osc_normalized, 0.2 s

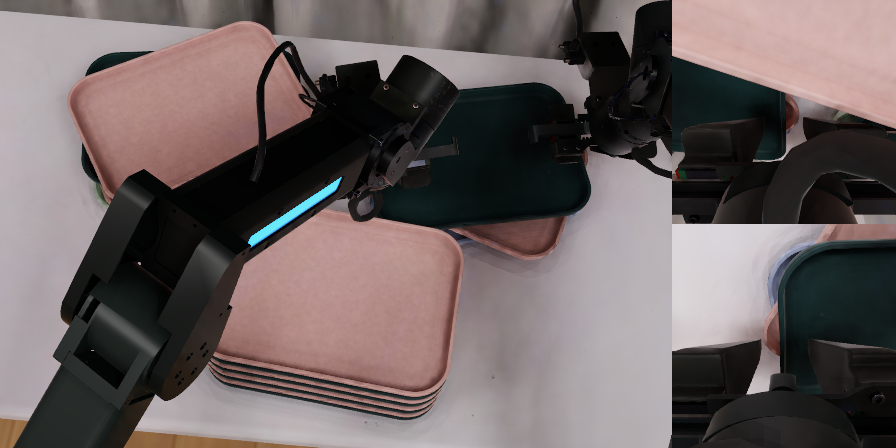R 521 -284 49, 31 14 -94, -14 98 10, 39. L 487 -56 48, 44 -3 -90, -15 98 -10, 39. Camera 0 1 898, 44 -2 -90, 1 -100 3

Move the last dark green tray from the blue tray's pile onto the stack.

[0.000, 0.001, -0.004, 0.000, 0.000, 0.000, 0.06, -0.001, 0.002, -0.005, 0.000, 0.000, 0.000, 0.04]
